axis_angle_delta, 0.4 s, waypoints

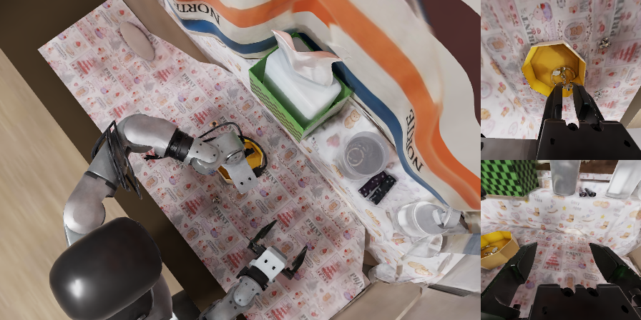R 304 -125 122, 94 21 -28, 21 -98 0, 82. L 305 99 80, 0 0 -100, -99 10 0, 15. Camera 214 -62 1072, 11 15 -98, 80 -60 0

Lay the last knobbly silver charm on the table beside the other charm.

right position: 0.0 0.0 0.0
left position: -5.3 -1.5 0.1; rotation: 0.02 0.01 -1.00 13.9; gripper: 1.1
